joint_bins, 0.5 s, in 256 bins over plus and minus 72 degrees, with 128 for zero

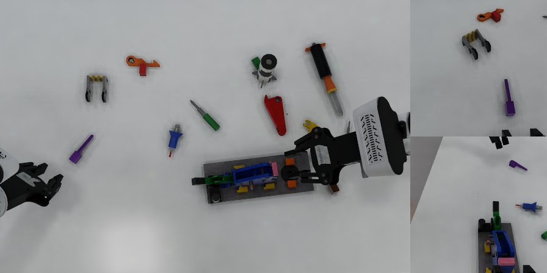R joints 34 91 -117 -60 102 69 267, 317 -95 108, -4 69 -73, 100 7 1, 28. L joints -30 -57 -12 -80 11 -12 96, 329 320 60, 39 -31 -87, -62 -79 1, 27. Camera 168 60 929, 24 -1 -97, -6 -100 0

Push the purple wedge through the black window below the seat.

128 128 128 128 128 128 128 113 119 106 132 152 127 127 126 91
